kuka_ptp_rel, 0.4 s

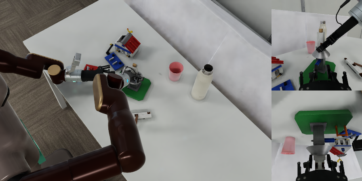R joints 94 17 -111 -83 -59 -15 35, 567 42 124, 62 33 -71, -46 89 1, 40. L joints -24 50 61 -90 -48 -26 0, 494 110 95, 78 -62 0, -62 -78 -1, 25. Camera 154 -519 1218, 30 39 -87, 80 -60 0

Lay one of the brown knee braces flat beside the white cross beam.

R: PTP_REL {A1 0.22, A2 0.85, A3 0.09, A4 -1.61, A5 0.07, A6 0.25, A7 0.77}
R: GRIP(43.4)
L: GRIP(26.3)
